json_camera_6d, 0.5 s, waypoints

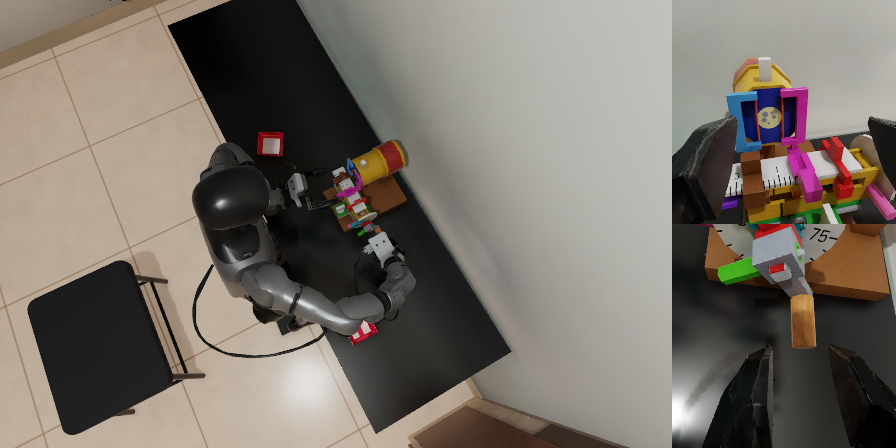R 131 53 1202, -16 -48 86, 86 -50 -12, 33. L -10 -103 1130, 96 -27 2, 27 93 -26, 79. Camera 1257, 0 -28 -96
{"right": {"position": [0.131, 0.053, 1.202], "rotation": [-0.492, -0.717, -0.493, 0.855, -0.503, -0.123], "gripper": 0.033}, "left": {"position": [-0.010, -0.103, 1.130], "rotation": [-0.053, -0.260, -0.964, 0.270, 0.926, -0.264], "gripper": 0.079}}

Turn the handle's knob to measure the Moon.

{"right": {"position": [0.134, 0.061, 1.183], "rotation": [-0.489, -0.713, -0.503, 0.858, -0.498, -0.128], "gripper": 0.034}, "left": {"position": [-0.012, -0.103, 1.129], "rotation": [-0.054, -0.258, -0.965, 0.269, 0.927, -0.263], "gripper": 0.079}}
